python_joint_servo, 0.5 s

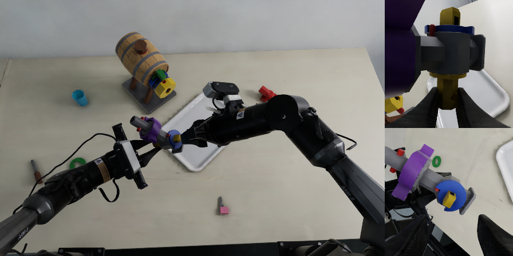R joints 30 86 -75 40 59 -2, 258 -15 292, 13 70 -70, 36 -69 -63, 53. L joints -15 79 -24 61 -44 -5, 275 85 209, 54 -78 -31, -79 -34 -52, 20. Camera 2 -4 857, 44 -1 -90, -3 -100 0
right.servo_j([0.521, 1.505, -1.308, 0.696, 1.032, -0.027])
right.gripper.move(0.053)
left.servo_j([-0.254, 1.379, -0.427, 1.059, -0.771, -0.095])
left.gripper.move(0.020)

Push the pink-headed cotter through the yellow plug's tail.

right.servo_j([0.601, 1.467, -1.189, 0.560, 1.003, 0.178])
right.gripper.move(0.045)
left.gripper.move(0.008)
